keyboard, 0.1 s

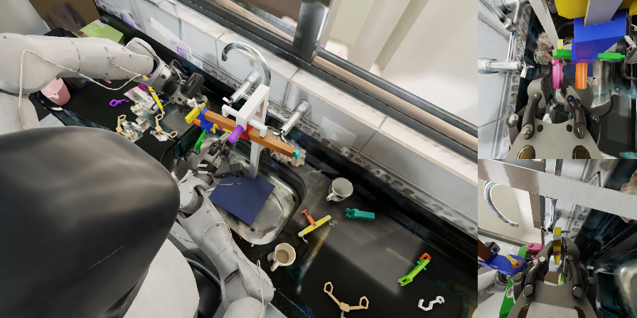R -33 751 465, 53 -18 83, 25 97 5, 15. L -109 695 520, 75 61 -27, -51 26 -82, 16. Camera 931, 0 89 45, 100 0 0

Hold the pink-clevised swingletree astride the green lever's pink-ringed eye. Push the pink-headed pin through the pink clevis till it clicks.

R> d2 f1 x15 L> x16
